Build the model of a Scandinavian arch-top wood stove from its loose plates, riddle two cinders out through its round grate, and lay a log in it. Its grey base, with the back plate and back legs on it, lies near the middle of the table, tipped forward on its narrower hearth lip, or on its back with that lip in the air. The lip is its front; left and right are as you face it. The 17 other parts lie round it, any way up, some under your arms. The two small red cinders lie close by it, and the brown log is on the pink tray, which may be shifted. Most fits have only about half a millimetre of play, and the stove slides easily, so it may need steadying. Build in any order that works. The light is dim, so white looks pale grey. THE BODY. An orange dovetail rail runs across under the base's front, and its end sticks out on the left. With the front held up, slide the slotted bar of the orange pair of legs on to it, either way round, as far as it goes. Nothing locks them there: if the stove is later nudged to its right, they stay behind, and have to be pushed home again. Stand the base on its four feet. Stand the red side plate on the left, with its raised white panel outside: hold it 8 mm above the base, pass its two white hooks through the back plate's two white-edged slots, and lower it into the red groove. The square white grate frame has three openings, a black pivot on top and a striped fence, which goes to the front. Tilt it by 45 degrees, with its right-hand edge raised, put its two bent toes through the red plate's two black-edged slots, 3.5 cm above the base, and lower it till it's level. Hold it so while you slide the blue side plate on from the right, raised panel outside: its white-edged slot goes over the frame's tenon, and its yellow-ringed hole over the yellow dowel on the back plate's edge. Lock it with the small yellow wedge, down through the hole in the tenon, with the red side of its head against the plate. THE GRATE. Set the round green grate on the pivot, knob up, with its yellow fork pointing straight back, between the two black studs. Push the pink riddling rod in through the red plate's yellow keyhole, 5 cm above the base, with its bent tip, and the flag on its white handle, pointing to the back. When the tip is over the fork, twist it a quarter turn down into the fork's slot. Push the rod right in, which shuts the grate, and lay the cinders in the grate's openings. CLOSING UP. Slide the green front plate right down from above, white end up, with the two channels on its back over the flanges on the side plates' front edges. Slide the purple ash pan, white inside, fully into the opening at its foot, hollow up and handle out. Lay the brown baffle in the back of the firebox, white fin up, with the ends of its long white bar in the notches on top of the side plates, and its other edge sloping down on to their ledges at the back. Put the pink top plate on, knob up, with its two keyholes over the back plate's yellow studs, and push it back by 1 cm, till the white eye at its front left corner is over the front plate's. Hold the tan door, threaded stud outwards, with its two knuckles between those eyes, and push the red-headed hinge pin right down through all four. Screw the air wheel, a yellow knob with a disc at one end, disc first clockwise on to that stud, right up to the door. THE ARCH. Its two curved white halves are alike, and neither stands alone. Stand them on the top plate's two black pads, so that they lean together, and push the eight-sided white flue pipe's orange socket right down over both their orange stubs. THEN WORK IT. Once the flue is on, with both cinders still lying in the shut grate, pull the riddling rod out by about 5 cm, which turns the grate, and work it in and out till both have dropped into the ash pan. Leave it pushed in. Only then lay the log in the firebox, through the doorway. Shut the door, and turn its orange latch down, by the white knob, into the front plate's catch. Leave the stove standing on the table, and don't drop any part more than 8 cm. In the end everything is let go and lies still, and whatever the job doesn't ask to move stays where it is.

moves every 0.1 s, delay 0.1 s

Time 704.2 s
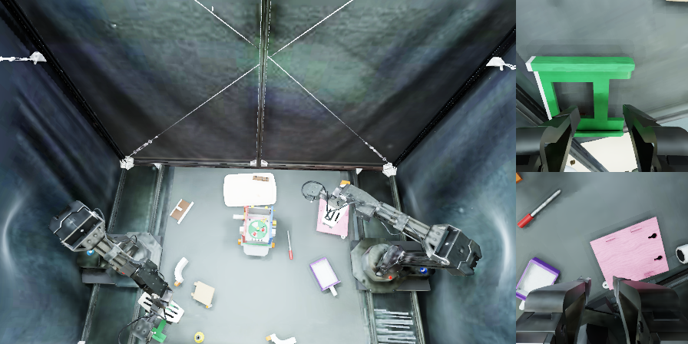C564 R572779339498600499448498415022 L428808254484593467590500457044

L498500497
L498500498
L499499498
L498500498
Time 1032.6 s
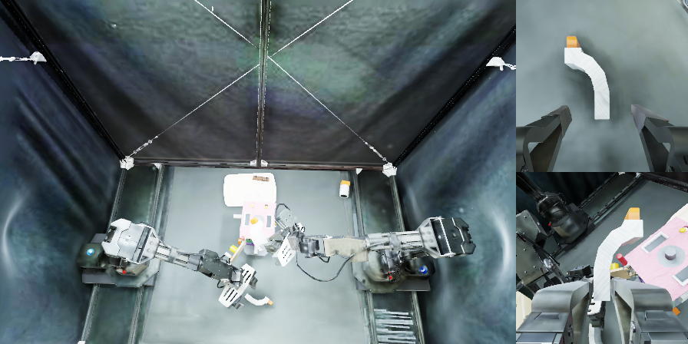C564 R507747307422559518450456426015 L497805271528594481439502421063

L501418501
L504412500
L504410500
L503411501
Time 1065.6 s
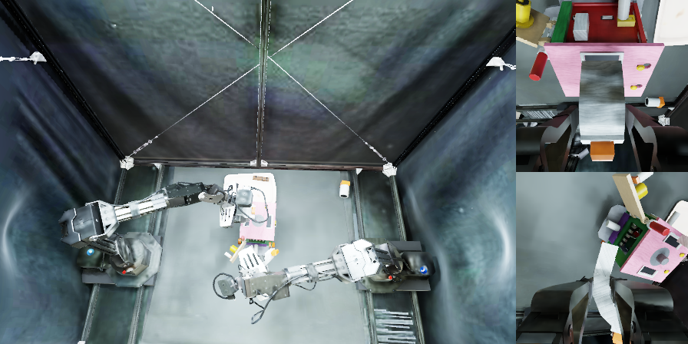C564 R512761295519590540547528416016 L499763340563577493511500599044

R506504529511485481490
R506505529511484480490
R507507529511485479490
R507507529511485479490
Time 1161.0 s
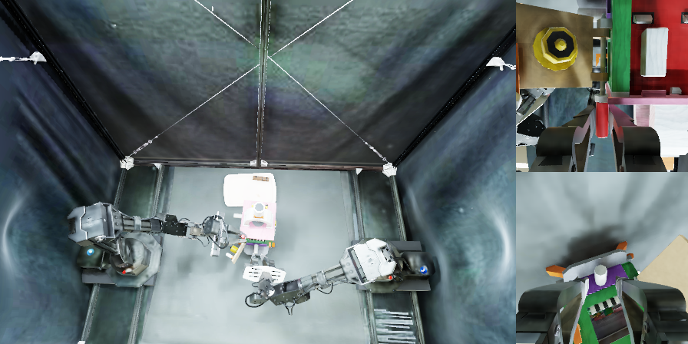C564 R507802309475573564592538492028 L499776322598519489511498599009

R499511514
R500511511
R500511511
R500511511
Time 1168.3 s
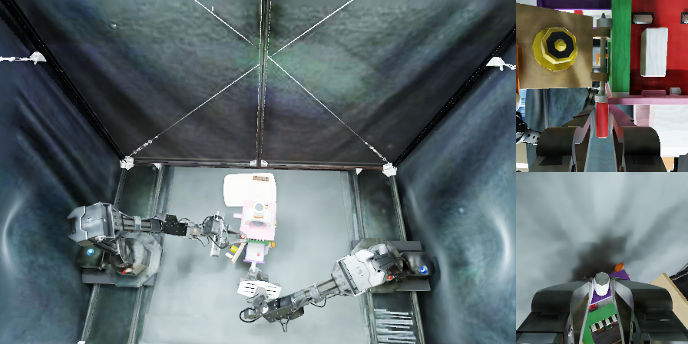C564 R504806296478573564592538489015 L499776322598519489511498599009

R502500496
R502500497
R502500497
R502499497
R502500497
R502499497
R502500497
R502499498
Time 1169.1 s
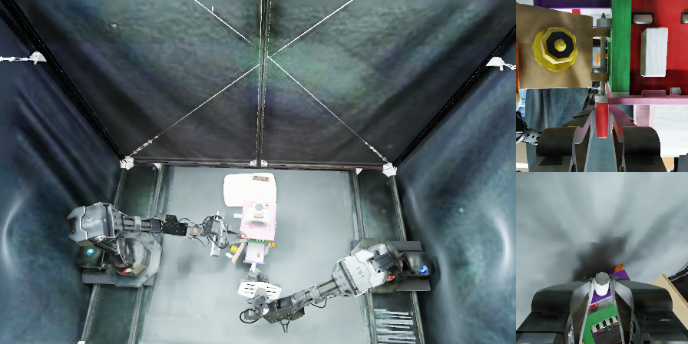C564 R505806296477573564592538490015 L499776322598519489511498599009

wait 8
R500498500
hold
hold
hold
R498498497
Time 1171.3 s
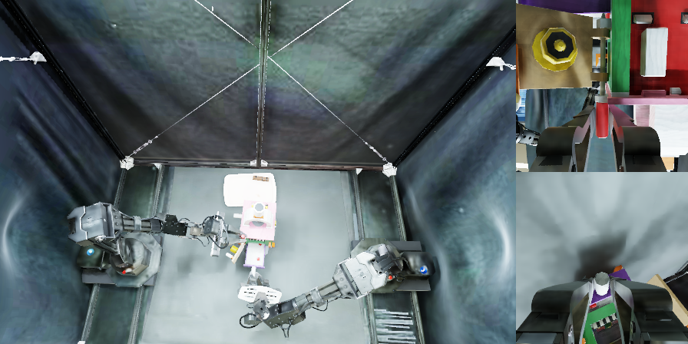C564 R505804292477574563592539489015 L499776322598519489511498599009

R501507499502499498490
R501507499502499498490
R500507500502499498490
R500507500
R500506500
R500506500
R500507500
R500506500
R500506500
R500506500
R500506500
R500506500
R500505500
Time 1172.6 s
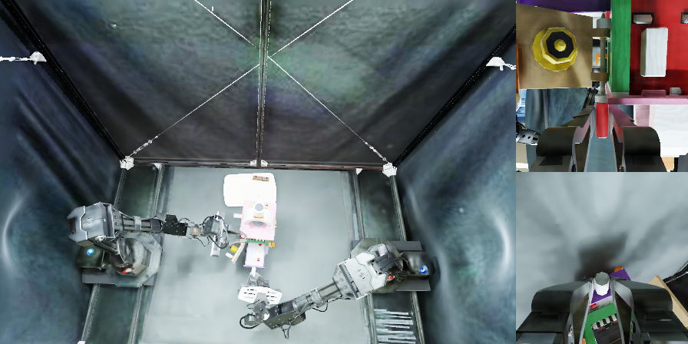C564 R505805292477573564592538489015 L499776322598519489511498599009

R500503499
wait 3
R499499506
R498497512499500501490
R500499516
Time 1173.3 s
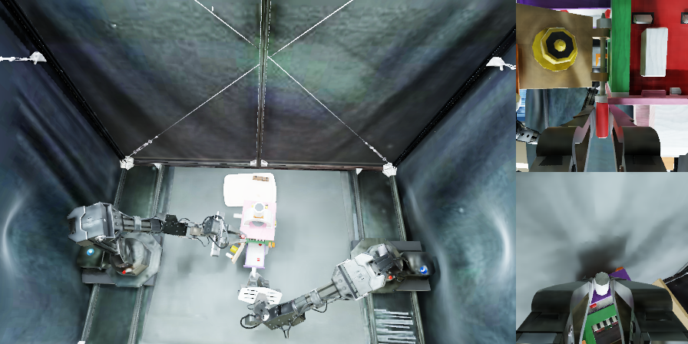C564 R505806292477573565592537491015 L499776322598519489511498599009

R500498519
R500496524
R500495527
R501495527
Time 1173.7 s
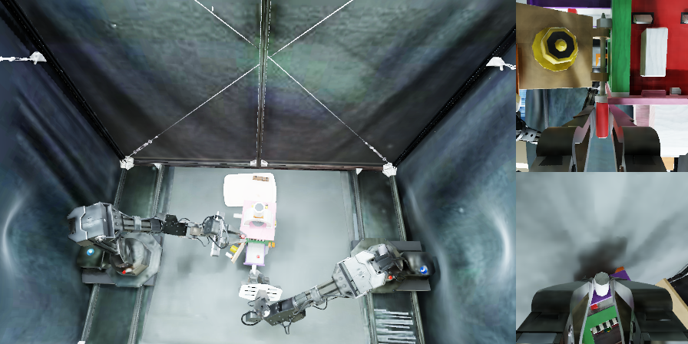C564 R505807296476573564592537492015 L499776322598519489511498599009

R502495528
R502496527
R502496527
R502496527500501501490
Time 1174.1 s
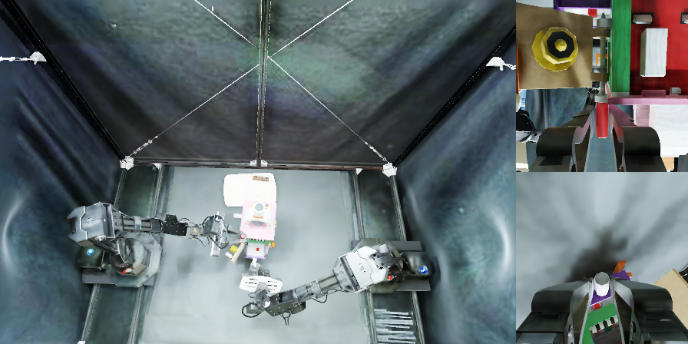C564 R505807301476573564592537491016 L499776322598519489511498599009

R502495528
R502496528
R501496526
R501496521
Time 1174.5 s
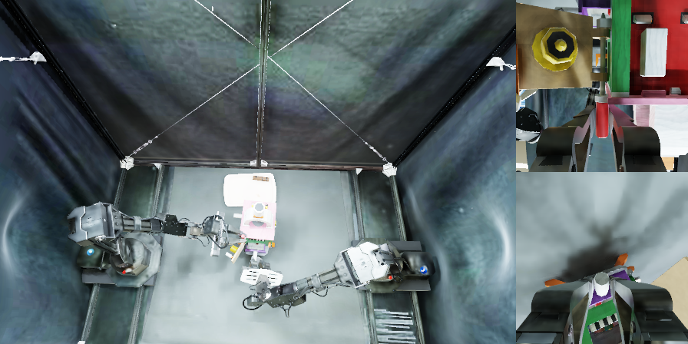C564 R506807307476573564592537492016 L499776322598519489511498599009

R501496519
R501496518
R501496518
R501496518
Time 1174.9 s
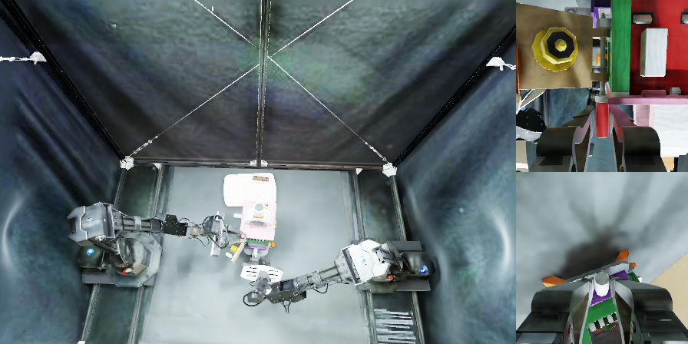C564 R506807310476573564592537492016 L499776322598519489511498599009

R501495516
R501496515
R501498512
R501499508
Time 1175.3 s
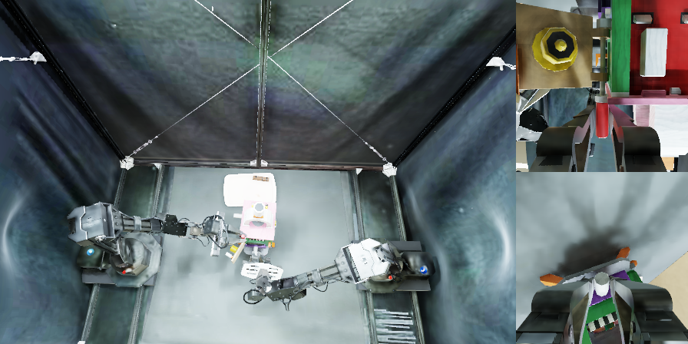C564 R506807311476573564592537492015 L499776322598519489511498599009

R501499508
R501499508
R501499509
R501499508
R501498509
R501499508
R501499509
R501499508
R501499508
R501499508
R500498508
R500498508
R501499508
R501499508
R501499508
R499497504
R498495501
R498494499
R498494497
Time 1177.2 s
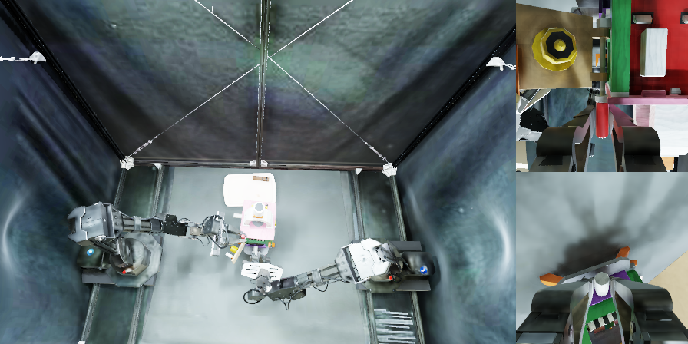C564 R506806312476573564592538491015 L499776322598519489511498599009

R498495499
R498496502
R501499503
R502501503500501500490
R502498505
R501496506
R501497506
R502496508
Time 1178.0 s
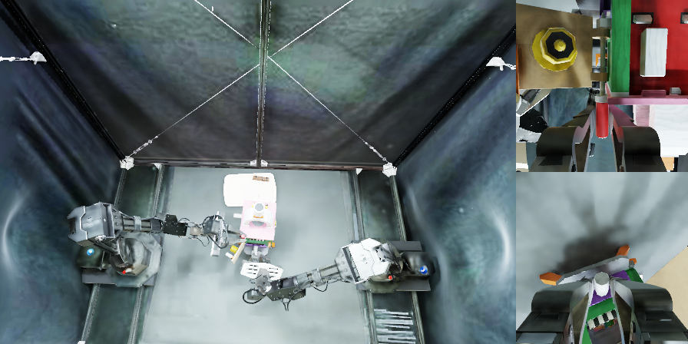C564 R506806312477573564592538490015 L499776322598519489511498599009

R502497507
R501496507
R501496506
R501496504
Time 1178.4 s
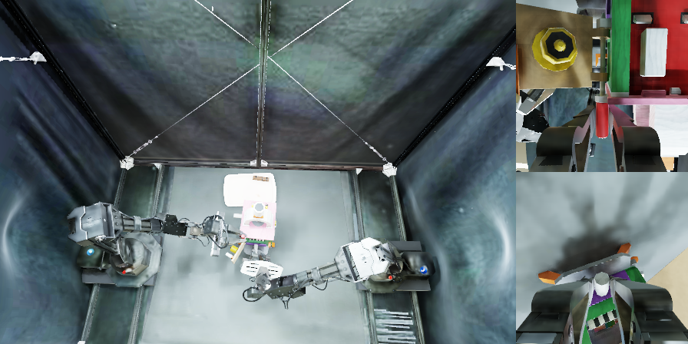C564 R506806313477573564592537490015 L499776322598519489511498599009

R501497503500500501490
R501498501
R502498501
R501497501
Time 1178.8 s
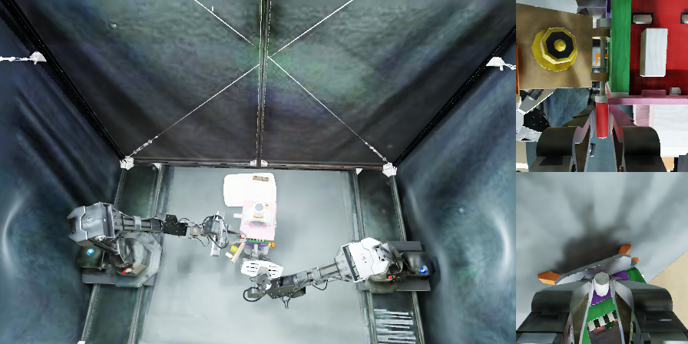C564 R506807313477573564592537491015 L499776322598519489511498599009

R502497501
R501497501
R501497501
R501497501
R501497501
R501497501
R501497501
R502497501
R501498501
hold
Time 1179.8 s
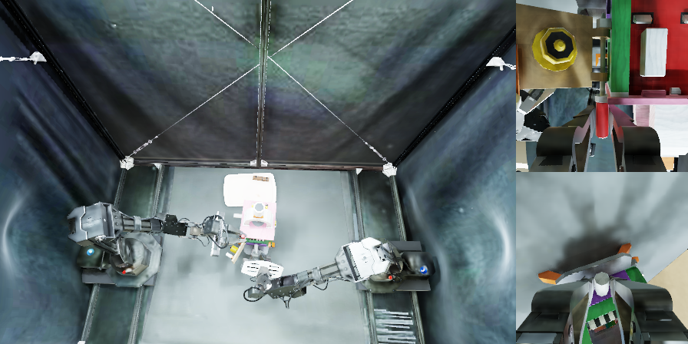C564 R507806313477573564592538491016 L499776322598519489511498599009

hold
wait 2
R500499500500500500514
R500498499500500500512
R500498499500500500509
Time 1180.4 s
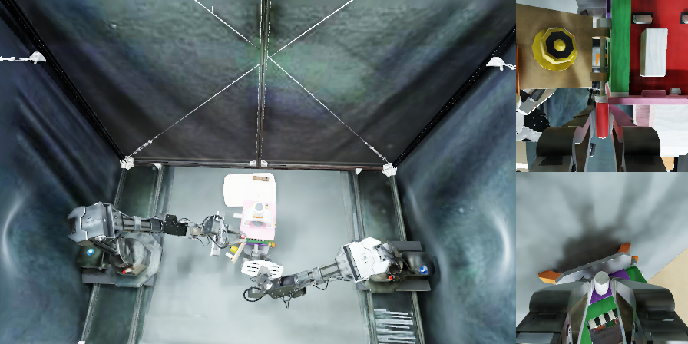C564 R507806314477573565592538491022 L499776322598519489511498599009

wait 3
R499501498
hold
R500497495
R502492492
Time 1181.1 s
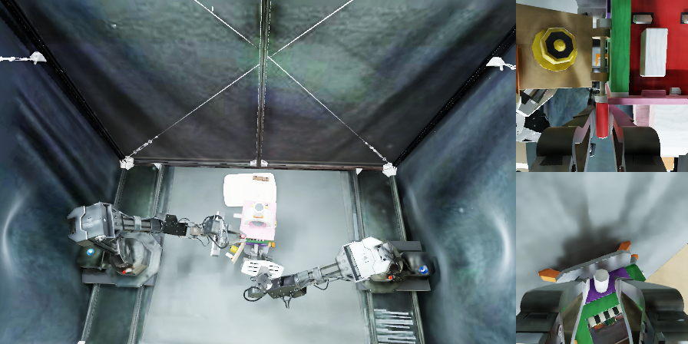C564 R507806314477573565592538490026 L499776322598519489511498599009

R503485486499499501507
R504480480499498501507
R503461482
R503444487
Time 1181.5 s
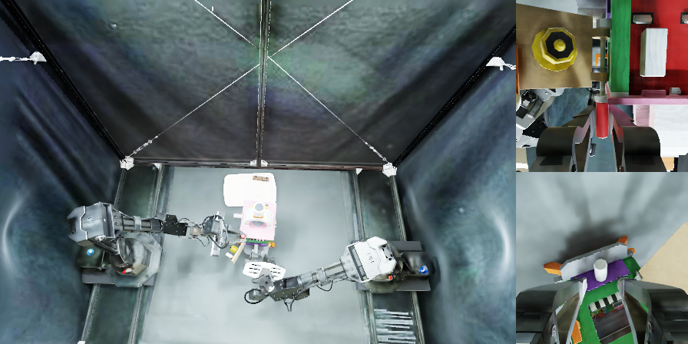C564 R509798310477573565592538490033 L499776322598519489511498599009

R500427492
R499422494
R499421495
R498420495
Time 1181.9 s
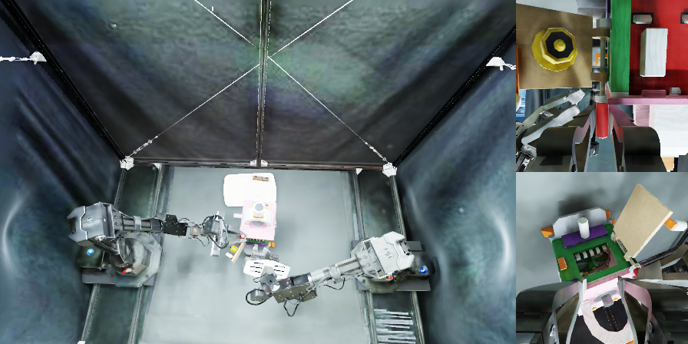C564 R509776309477573565592537491033 L499776322598519489511498599009

R498421496
R499422496
R500434504500501503500
R502444512501501504500
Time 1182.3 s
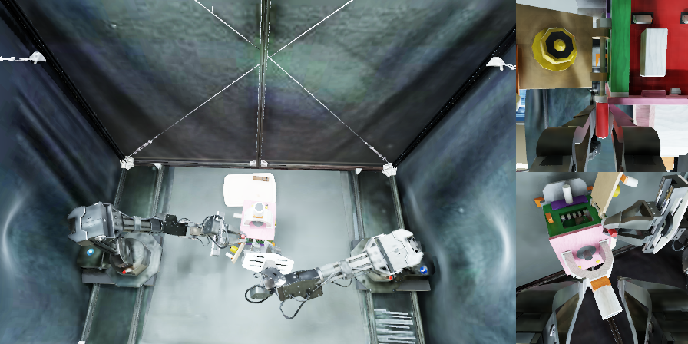C564 R510746310477573564592538491033 L499776322598519489511498599009

R501461517502502513500
R500474520503504521500
R499485521503504525500
R499492522503502525500
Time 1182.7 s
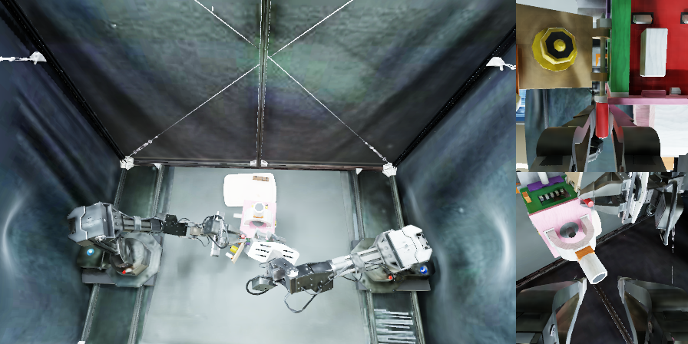C564 R510736315467567567584554488033 L499776322598519489511498599009

R500495525501501525500
R500497527500501525500
R500500528498500525500
R500502528496499525500
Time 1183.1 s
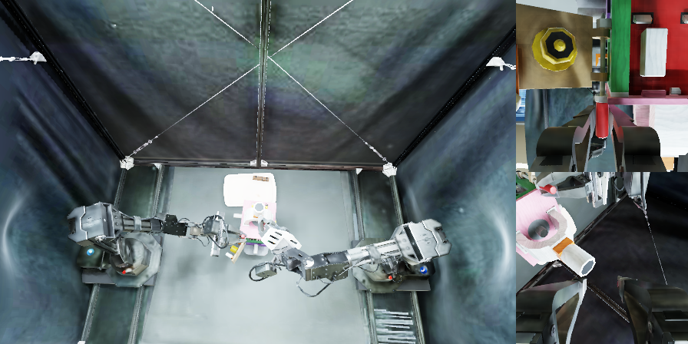C564 R510733323450553568561578485033 L499776322598519489511498599009

R500503529494499524500
R501502530493499524500
R501503529492498523500
R500504529490497522500
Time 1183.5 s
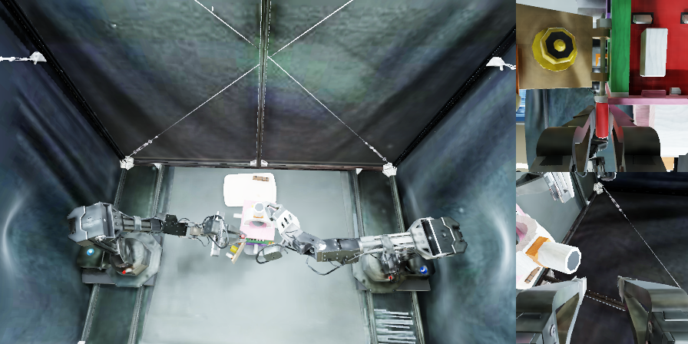C564 R511732335433538564529593476033 L499776322598519489511498599009

R500505530488497521500
R500506531487498520500
R501506532485497519500
R501506532484497518500
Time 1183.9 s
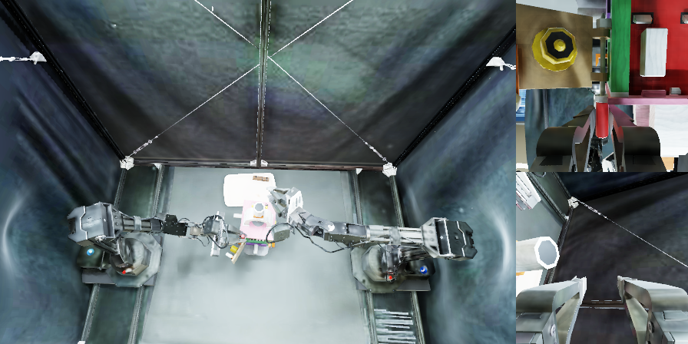C564 R512731346423527558502592460033 L499776322598519489511498599009

R499506521490497510500
R497508509496498503500
R495508500
R495508500
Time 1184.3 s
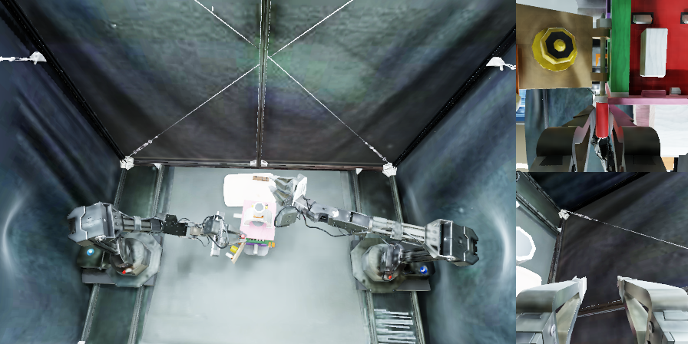C564 R513730352420523555494588453033 L499776322598519489511498599009

R495508500
R495508499
R495507499
R495507500
R495508500
R495507500
R495507499
R495507499
R495508500
R495507500
R497507512491499505500
R499507524484498511500
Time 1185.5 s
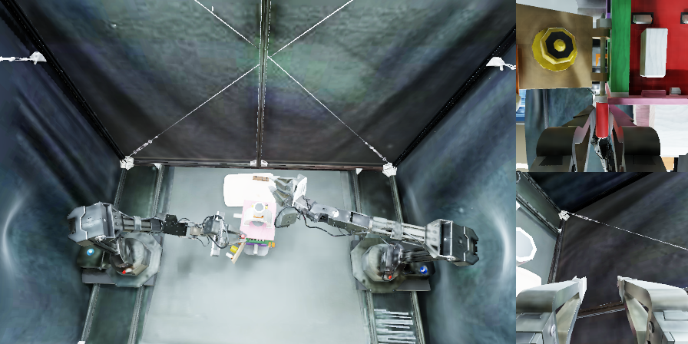C564 R512730352419523554493588452033 L499776322598519489511498599009

R502508535479497512500
R503510538478496511500
R500511536475496510500
R499509536474496510500
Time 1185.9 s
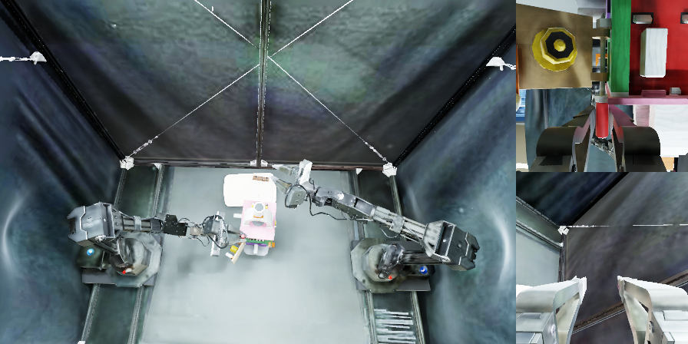C564 R515729363413520545479568430033 L499776322598519489511498599009

R499508536475495506500
R499508536475494505500
R500509536474494503500
R500510534474494502500
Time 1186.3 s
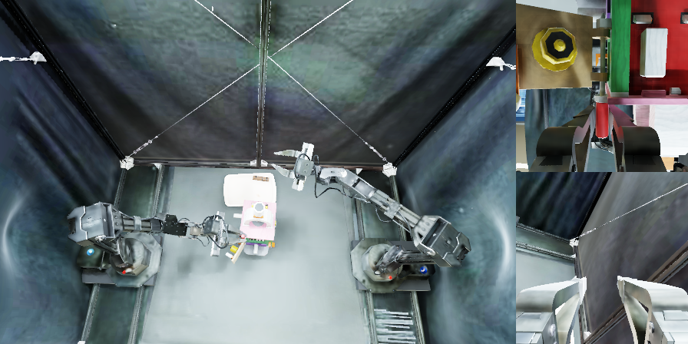C564 R516729373409523535478545413033 L499776322598519489511498599009

R499512532473494500500
R499514530474494498500
R500519528475495497500
R500522526476495496500
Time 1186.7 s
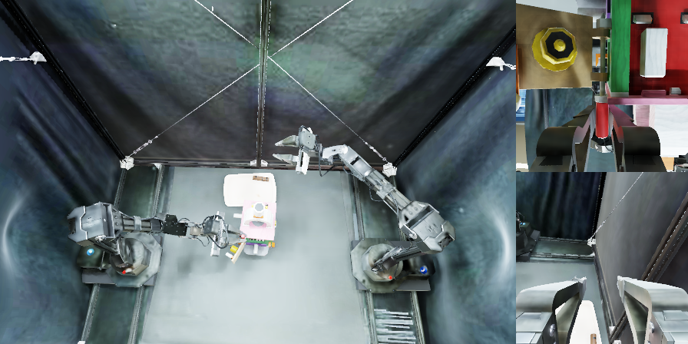C564 R518731384407533518485511402033 L499776322598519489511498599009

R500538525484496497500
R500552526493498498500
R498567518497499500500
R497579510496500501500
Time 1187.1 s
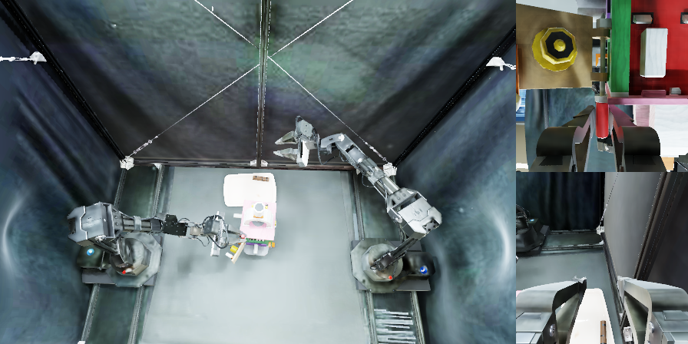C564 R519745391408537511489502401033 L499776322598519489511498599009

R497585505496501501500
R498586503496502501500
R498587502495502501500
R498587501495502500500
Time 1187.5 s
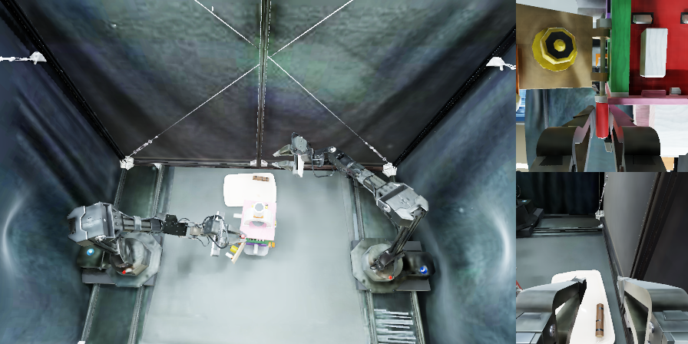C564 R519772392408537511489502401033 L499776322598519489511498599009

R498576501495501500500
R498565500495501501500
R498553499496501501500
R499546498496501501500
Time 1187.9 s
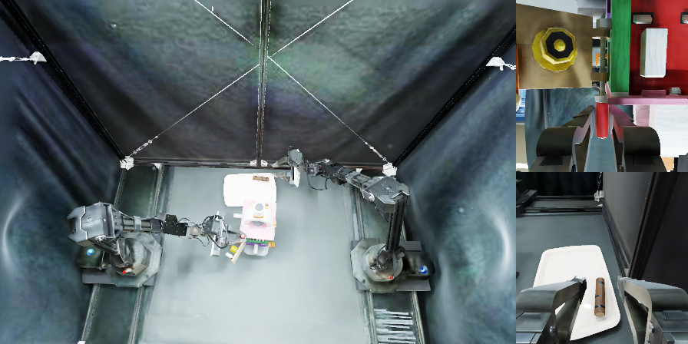C564 R519792393408537511488501401033 L499776322598519489511498599009

R499536497497501501500
R499530497497500500500
R499520497
R498513498
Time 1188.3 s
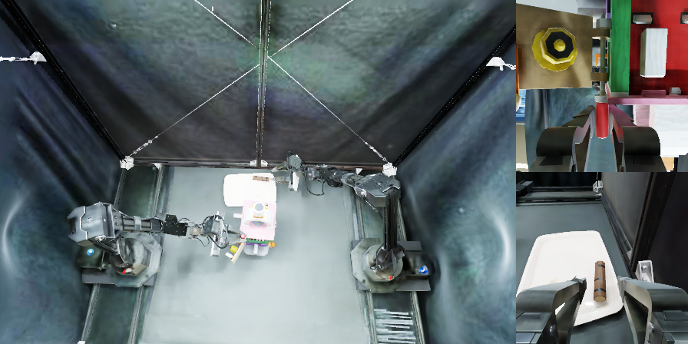C564 R519803392408538511488500401033 L499776322598519489511498599009

R498507498
R498507498
R498507499
R498506498
R498507499
R498506499
R498506499
R498506499
R498506499
R498507499
R498507498
R499506499
R498506499
R493511501499500501500
R488515503500500502500
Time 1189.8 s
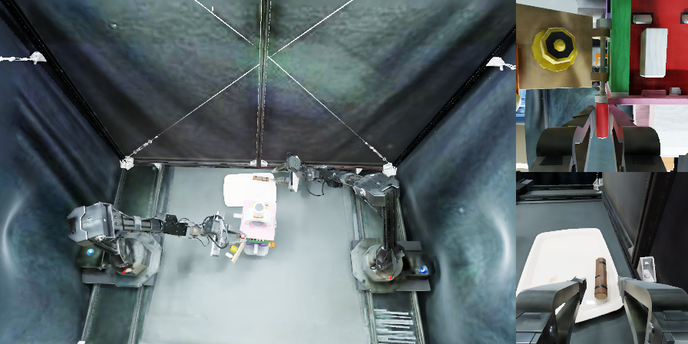C564 R519803392408538511488499401033 L499776322598519489511498599009

R486518503
R486518501
R488515498
R491514498
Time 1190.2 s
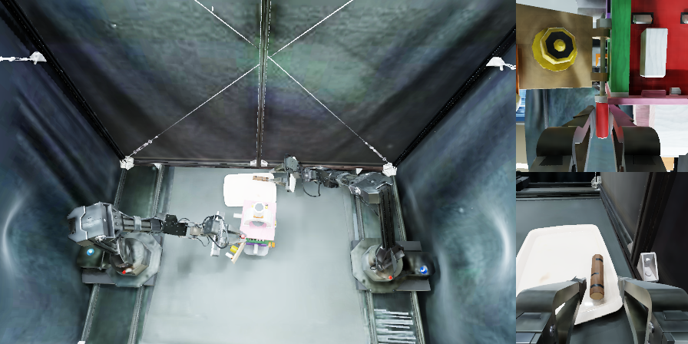C564 R516808394408537512487500401033 L499776322598519489511498599009

R493513498
R494513499
R494514497
R494510497
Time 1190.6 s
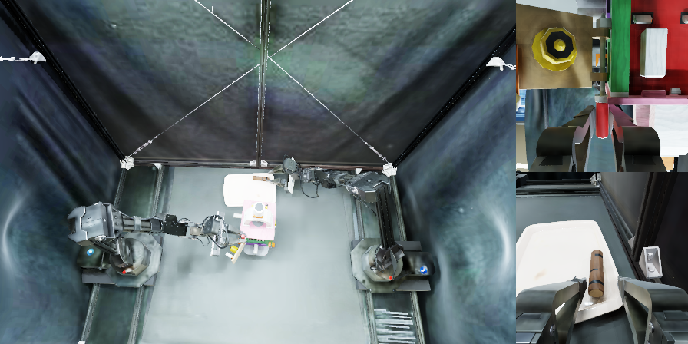C564 R515811394408537512487500401033 L499776322598519489511498599009

R495508497
R495505498
R496507496
R498508494498500500500
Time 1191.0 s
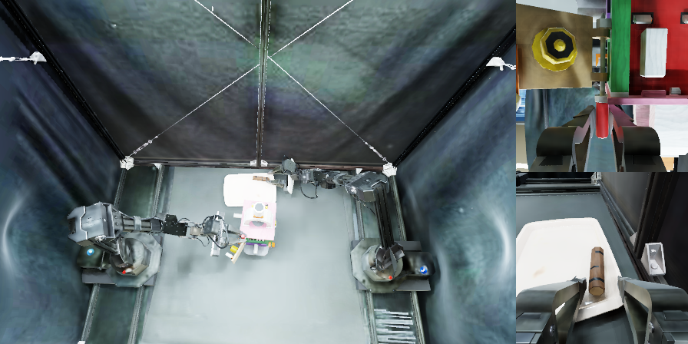C564 R515812394408537512487500401033 L499776322598519489511498599009

R498506494
R499506494
R499506495
R500506496
R500506496
R500506496
R500506496
R500506496
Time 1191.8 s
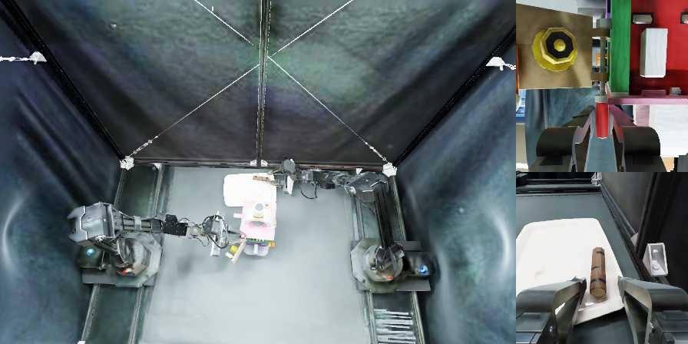C564 R514812394408537512487499401033 L499776322598519489511498599009

R500505496
R500504496
R500504497
R500503498
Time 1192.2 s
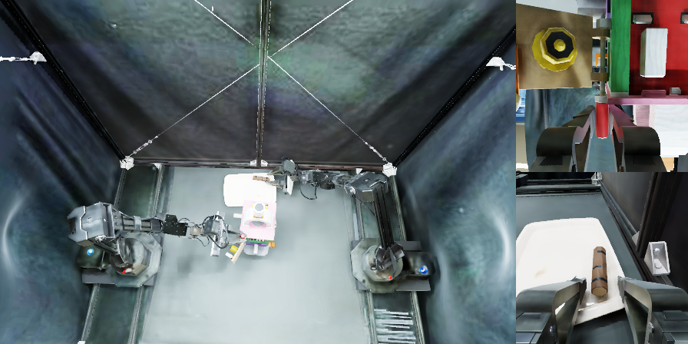C564 R514813393408536512487499401033 L499776322598519489511498599009

R500504497
R501504498
R500504498
R500504497
R500504497
R501504498
R501504498
R501504498
R500504497
R501504498
R501504498
R500503498
R500504498
R500504498
R500505497499499499492
R500506497499499499492
R500505498499500499495
R500504498
R500504498
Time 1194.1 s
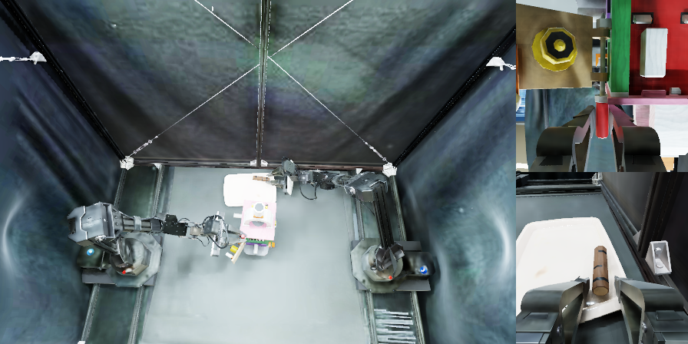C564 R514813393408536512487498401026 L499776322598519489511498599009

R500504498
R500503498
R500504498
R500504498
R500504498
R500504498
R500504497
R500504498
R500503498
R500503498
R500504498
R500505498
R500505498
R500505498
R500505498
R500504498
R501505498
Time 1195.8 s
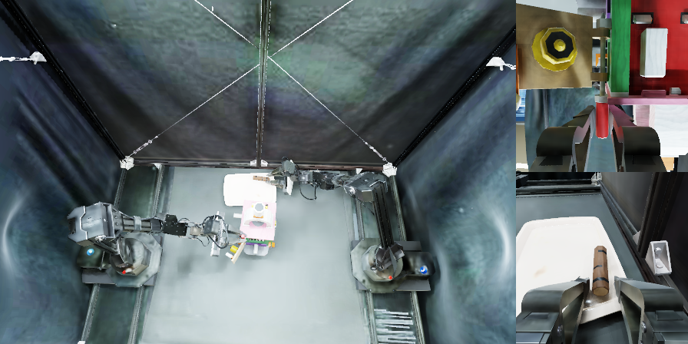C564 R514813393408536512487498401026 L499776322598519489511498599009

R500504498
R500504498
R500504498
R501505498
R500504498
R501504499
R501504499
R501504499
R500504498
R500504498
R500504498
R500503498500499499474
R500503498500499499474
R500502498500499500484
R501503498499500500484
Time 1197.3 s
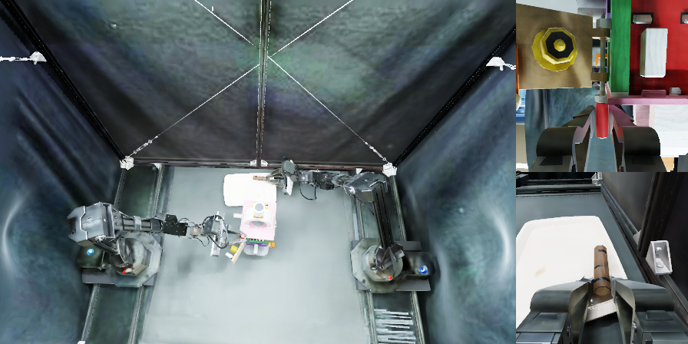C564 R514813393407536512487499401017 L499776322598519489511498599009

R501502498499500499484
R501502499
R501502500
R501502499
R501502500
R501502499
R501502499
R501502500
R501502500
R501502500
R501502499
R501503499
R501502499
R501497499
R501491499
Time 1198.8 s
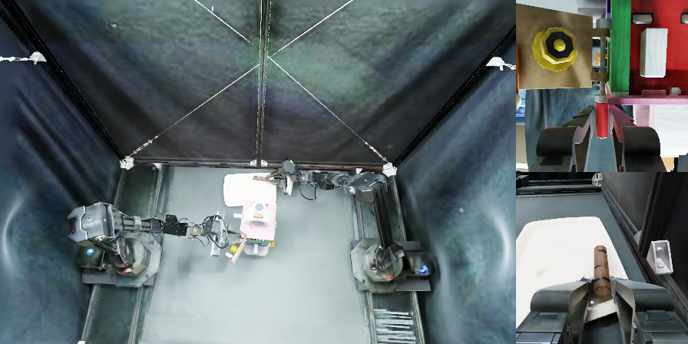C564 R514813393407536511487498401017 L499776322598519489511498599009

R501486500
R501481501
R500476502
R500471503503500502490
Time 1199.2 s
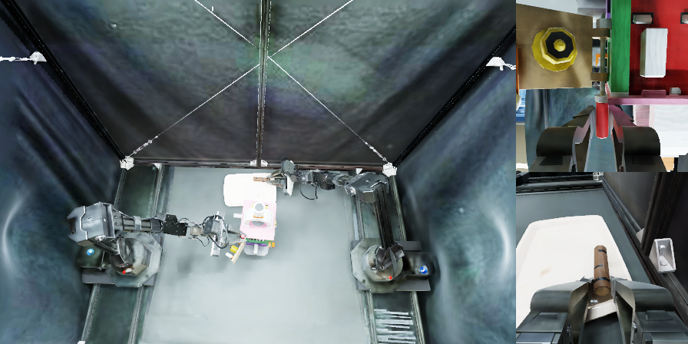C564 R515813391409540510487496401017 L499776322598519489511498599009

R499473504503500502490
R498477505503500503490
R498481505503500503490
R498481505503501503490
